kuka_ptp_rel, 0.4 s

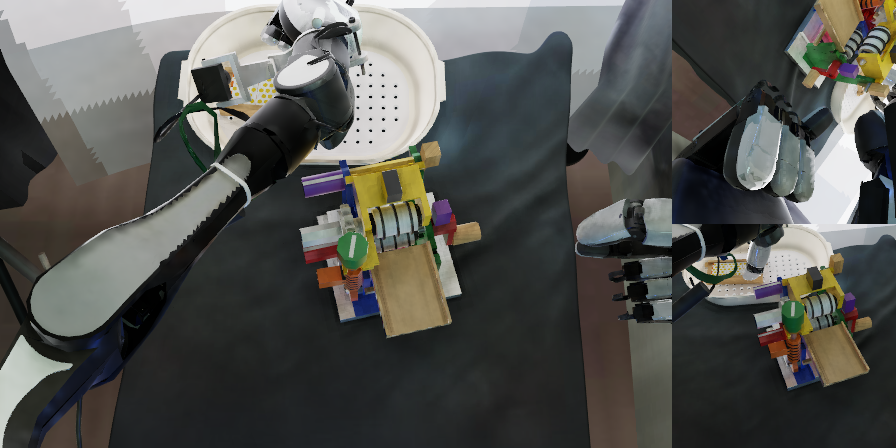R joints 2 -40 64 8 -78 42, 406 -179 188, 33 93 -18, -2 19 98, 20, tips 15 97 80, 17 51 83, 20 76 14, 36 76 4, 53 77 -6. L joints 15 -109 121 56 34 21, 640 121 48, 0 -18 -98, 100 1 0, 71, tips 41 -118 64, 38 -23 68, 22 -65 6, 36 -66 -10, 51 -64 -22. Camera 148 15 843, 36 5 -93, 8 -100 -2

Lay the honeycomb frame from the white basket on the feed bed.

R: GRIP(25.8)
L: PTP_REL {A1 1.17, A2 -0.66, A3 1.28, A4 -0.49, A5 -2.15, A6 0.49}
L: GRIP(76.7)
